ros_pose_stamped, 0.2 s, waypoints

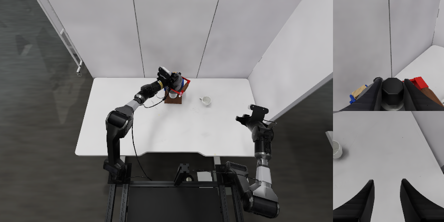R 245 -372 254, 70 -16 -70, -27 -96 -4, 29. L 515 3 246, 69 -68 -25, -71 -70 -6, 23. Camera -151 46 1043, 47 0 -88, 2 -100 1
right_pose: {position: {x: 0.2446, y: -0.3724, z: 0.2543}, orientation: {x: 0.912, y: -0.132, z: 0.388, w: 0.033}}
right_gripper: {position: 0.0291}
left_pose: {position: {x: 0.5154, y: 0.0028, z: 0.2463}, orientation: {x: 0.723, y: -0.322, z: 0.573, w: 0.214}}
left_gripper: {position: 0.0235}

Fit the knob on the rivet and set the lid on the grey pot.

right_pose: {position: {x: 0.2368, y: -0.3699, z: 0.2543}, orientation: {x: 0.914, y: -0.135, z: 0.381, w: 0.028}}
right_gripper: {position: 0.0305}
left_pose: {position: {x: 0.5190, y: 0.0069, z: 0.2425}, orientation: {x: 0.727, y: -0.313, z: 0.573, w: 0.212}}
left_gripper: {position: 0.0000}
